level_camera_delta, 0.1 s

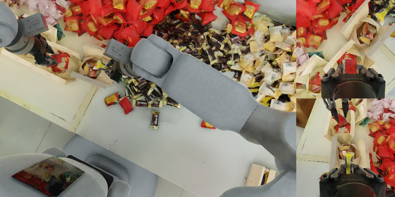R -132 844 230, -48 86 17, 34 1 94, 18. L -308 854 267, 12 99 5, 35 0 -94, 36. Camera 960, 0 99 15, 100 0 0

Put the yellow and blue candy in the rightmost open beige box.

R476503513501499498496 L500525503501498500495
